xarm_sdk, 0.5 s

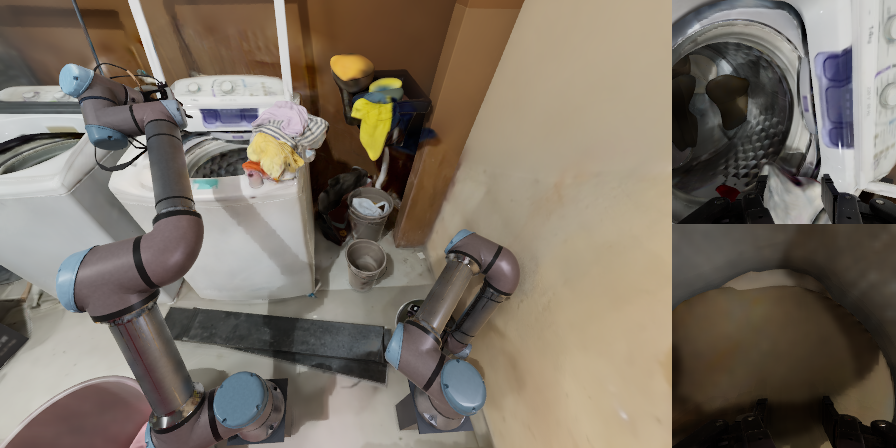R 354 -418 76, 0 0 -100, -27 96 0, 49. L 768 536 1000, 65 -37 -67, 66 -17 73, 50. Camera -122 58 1420, 68 -4 -73, -5 -100 1
right.set_servo_cartesian([354.3, -418.2, 76.2, 179.9, -0.1, -164.1])
right.set_gripper_position(478)
left.set_servo_cartesian([768.4, 536.3, 999.8, 132.2, 7.7, 66.8])
left.set_gripper_position(483)

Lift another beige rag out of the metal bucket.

right.set_servo_cartesian([354.8, -418.4, 72.6, 179.9, -0.1, -164.1])
right.set_gripper_position(482)
left.set_servo_cartesian([768.9, 536.2, 999.0, 132.2, 7.7, 66.8])
left.set_gripper_position(489)
